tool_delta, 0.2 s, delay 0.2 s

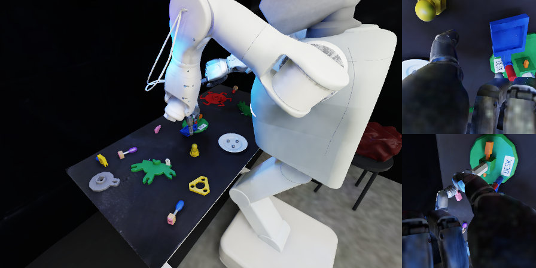R 21 381 890, -40 72 57, 92 35 20, 19, tips -45 -80 199, -43 -106 199, -26 -75 100, -5 -78 93, 13 -85 83. L -50 522 726, -14 98 11, 12 -9 99, 80, tips -54 53 199, -56 146 199, -25 77 99, -4 79 94, 15 84 84. Camera 622, 0 62 79, 100 0 0

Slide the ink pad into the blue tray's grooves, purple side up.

R500500500500500500503t500500500i500500500m500500500l500500500 L509506499494504533508t499497500i498504499
